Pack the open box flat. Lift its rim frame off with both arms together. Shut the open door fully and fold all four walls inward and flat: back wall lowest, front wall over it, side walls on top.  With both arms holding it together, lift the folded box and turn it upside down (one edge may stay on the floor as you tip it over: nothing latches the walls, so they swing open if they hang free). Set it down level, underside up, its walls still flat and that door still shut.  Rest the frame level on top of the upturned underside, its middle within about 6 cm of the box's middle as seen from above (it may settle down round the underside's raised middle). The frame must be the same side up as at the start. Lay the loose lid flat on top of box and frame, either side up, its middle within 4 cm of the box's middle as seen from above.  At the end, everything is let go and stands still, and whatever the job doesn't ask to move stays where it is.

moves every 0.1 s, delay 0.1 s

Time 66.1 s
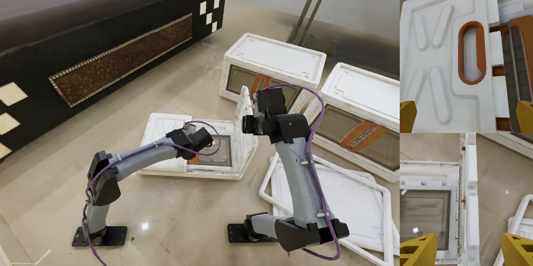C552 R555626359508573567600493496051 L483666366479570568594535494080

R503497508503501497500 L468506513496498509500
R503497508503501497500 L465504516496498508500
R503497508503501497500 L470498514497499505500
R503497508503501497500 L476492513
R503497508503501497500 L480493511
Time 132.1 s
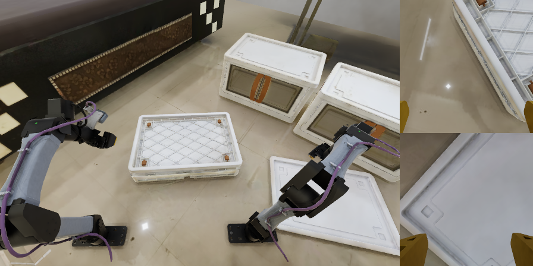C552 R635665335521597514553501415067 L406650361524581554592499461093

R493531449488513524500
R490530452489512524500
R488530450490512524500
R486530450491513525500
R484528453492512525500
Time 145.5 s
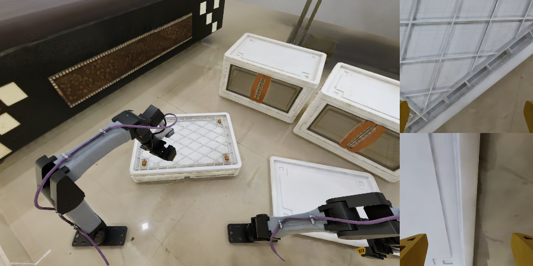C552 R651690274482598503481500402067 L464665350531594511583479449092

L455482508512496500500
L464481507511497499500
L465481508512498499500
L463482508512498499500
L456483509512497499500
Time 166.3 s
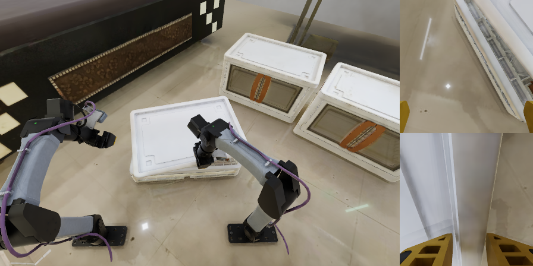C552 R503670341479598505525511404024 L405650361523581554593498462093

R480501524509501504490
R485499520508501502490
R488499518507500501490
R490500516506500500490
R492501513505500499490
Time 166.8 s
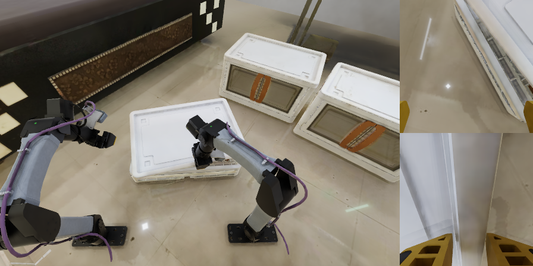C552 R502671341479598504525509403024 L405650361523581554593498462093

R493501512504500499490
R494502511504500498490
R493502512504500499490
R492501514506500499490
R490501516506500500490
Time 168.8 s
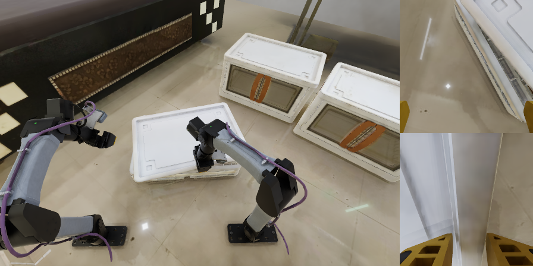C552 R504672337483598497525501403024 L405650361523581554593498462093

R498500505
R499500502501500500490
R500500501
hold
R499499503
R499499504
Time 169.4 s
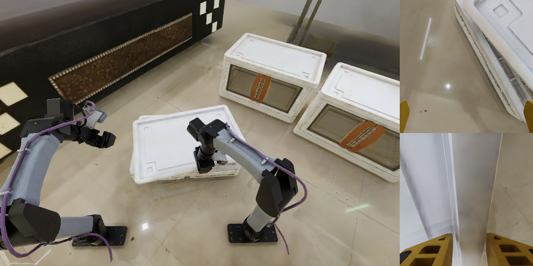C552 R505672336483598495525500403024 L405650361523581554593498462093

R499499504
R498499504
R498499504
R498499504
R499499504
R499499504
R499499504
R498499504
R498499504
R498499505
R498498505
R495502509503500501490
R492506513504500501490
R488509517504500501490
R485512521505500501490
R483515523506501501490
R482515524506501501490
R484510521507500502490
R487510519506500501490
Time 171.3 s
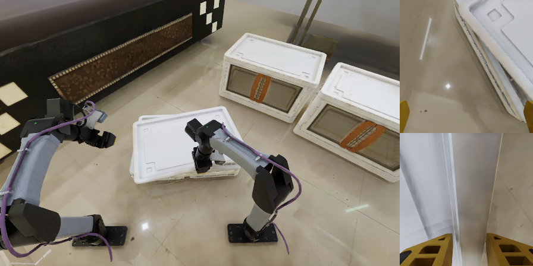C552 R502676338484599494525499403024 L405650361523581554593498462093

R489510517505500501490
R490513515504500501490
R491515514503500500490
R492513513503500500490
R493513512
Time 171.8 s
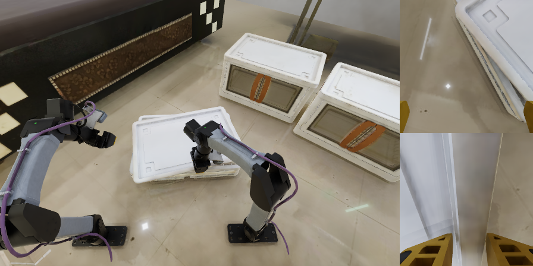C552 R501678339484599495525499403024 L405650361523581554593498462093

R494515511502501500490
R494514510
R495513509
R496511508
R497511508
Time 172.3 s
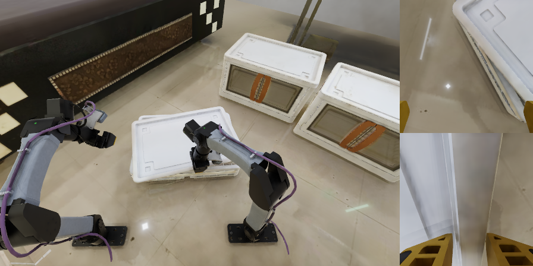C552 R500679340483598496525500403024 L405650361523581554593498462093

R497510508
R497510508
R497510508
R497510507
R497510508
R498509506
R499507505
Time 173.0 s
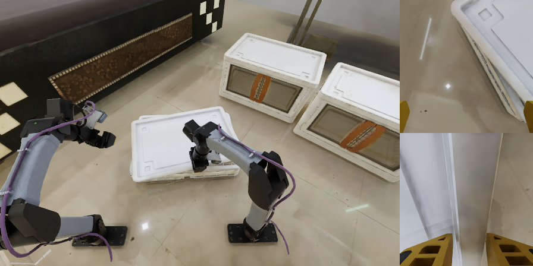C552 R500680341482598496525501403024 L405650361523581554593498462093

R500507504
R500507504
R500507504
R500507504
R500507504
R500506503
R501505501
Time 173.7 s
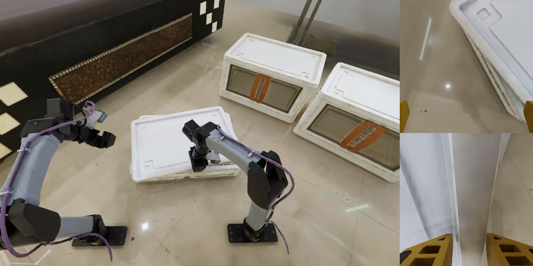C552 R499681342481598497525501403024 L405650361523581554593498462093

R503504500
R503503500
R503503500
R503503500
R503503500
R503503500
R503503500
R503503500
R503503500
R503503500
R503503500499500498532
R503503500499500498532
R502502500499500498526
R501500497
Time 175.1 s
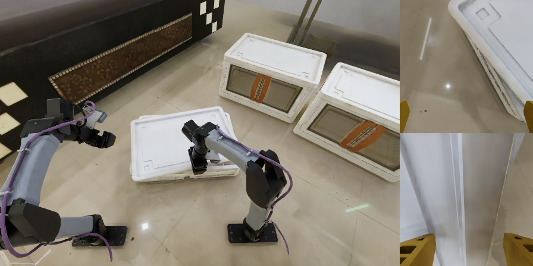C552 R499682344484599498525503403054 L405650361523581554593498462093

R500498495
R500498495
R499485495500500502500
R499473495502500503500
R502461495504500503500
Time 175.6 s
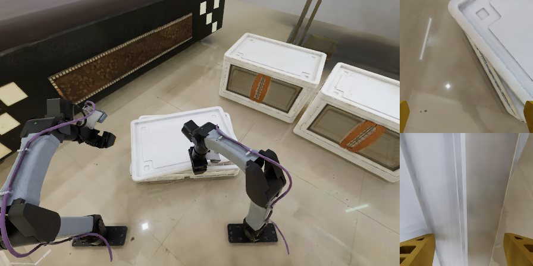C552 R499682344485599500524503403054 L405650361523581554593498462093

R504451493505501504500
R518449486504504503500
R531452480502508503500
R536460478499509502500
R542470476497511500500
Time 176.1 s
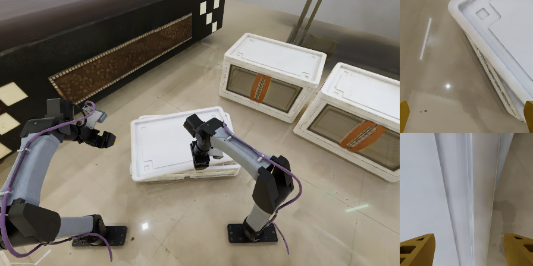C552 R503668345481598510518514403054 L405650361523581554593498462093

R546479472494512499500
R549484468492512498500
R538487470493509499500
R537486471494510500500
R537486471494510500500
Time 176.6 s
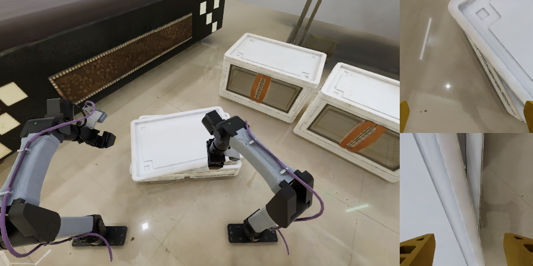C552 R518663341484598511505512401054 L405650361523581554593498462093

R540485472494512500500
R532486473495509501500
R526488475496508501500
R523490477496506502500
R521491479497506502500
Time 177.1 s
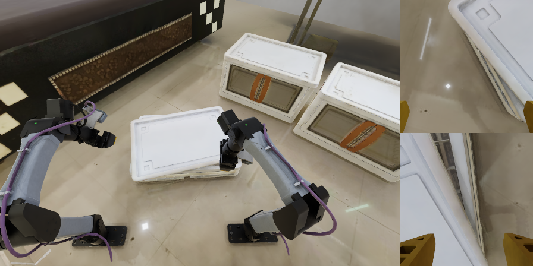C552 R530660339485598514492513401054 L405650361523581554593498462093

R518491480498505503500
R514492480498503503500
R513492481498503503500
R511493481498502503500
R510493481498501503500
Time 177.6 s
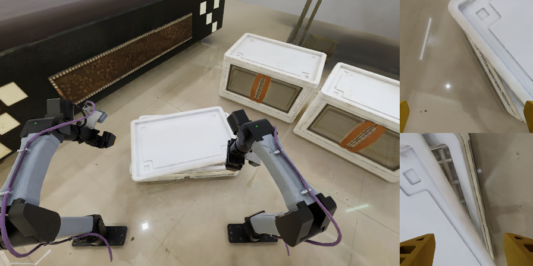C552 R535658339486597517483515402054 L405650361523581554593498462093

R510493481498501503500
R507493482497500503500
R504495482497499502500
R501496482496497502500
R501495482497497502500
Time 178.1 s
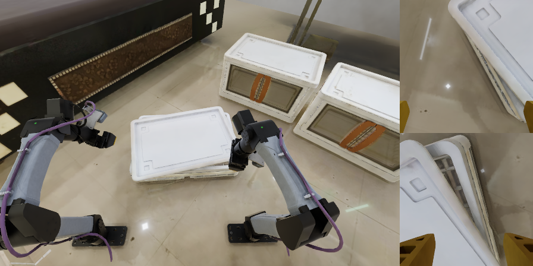C552 R538657339486597518480516403054 L405650361523581554593498462093

R501495482497497502500
R501495482497497503500
R501495483497497503500
R500495483497497502500
R500495482497497503500
R500495482497497503500
R500495482497497503500
R500495482497497503500
R500495482497497503500
R499496484497497503500
R498498487497498503500
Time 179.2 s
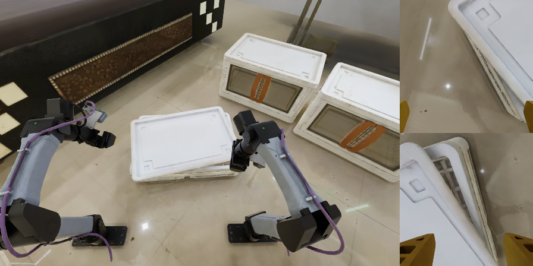C552 R539656337486597519481516403054 L405650361523581554593498462093

R498498488497498503500
R498498488497498503500
R498498488497498503500
R498498488497498503500
R498498489497498503500
R498498490497498502500
R498499493498498502500
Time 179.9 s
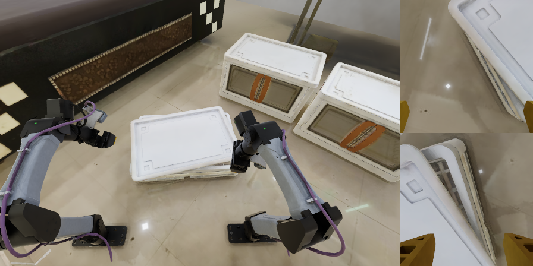C552 R539656336486598517481514403054 L405650361523581554593498462093

R497499495
R497499496
R497499496
R497499496
R497499496
R497499496
R497499496
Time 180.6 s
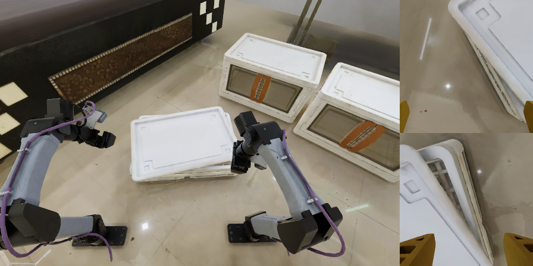C552 R539656335486598516482514403054 L405650361523581554593498462093

R498499497
hold
hold
hold
hold
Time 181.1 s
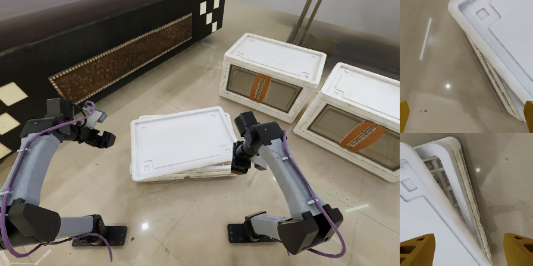C552 R539656334484598516482513402054 L405650361523581554593498462093

hold
hold
hold
hold
hold
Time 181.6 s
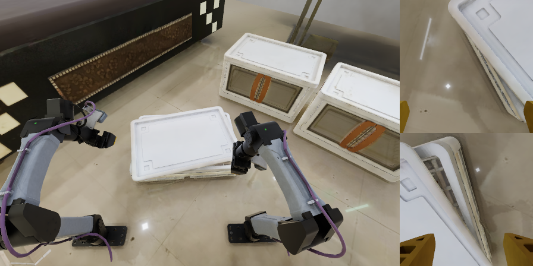C552 R539656334484598516482513402054 L405650361523581554593498462093

hold
hold
hold
hold
hold
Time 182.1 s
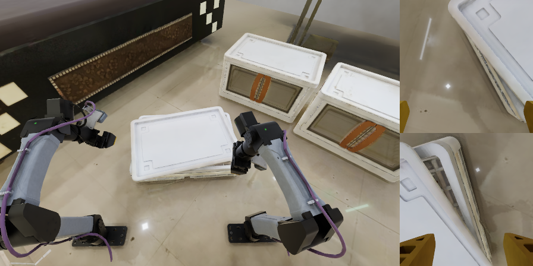C552 R539656334484598516482513402054 L405650361523581554593498462093

done
